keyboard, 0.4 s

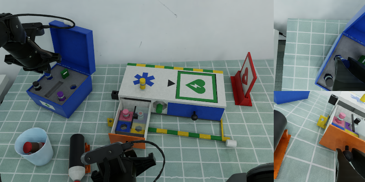R -51 516 269, 1 46 89, 94 -30 15, 18. L -293 452 501, 0 91 41, 100 0 0, 15. Camera 557, -3 75 66, 100 4 0

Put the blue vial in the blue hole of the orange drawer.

R> x18 L> d40 r34 s12 i6 e1 l1 x15
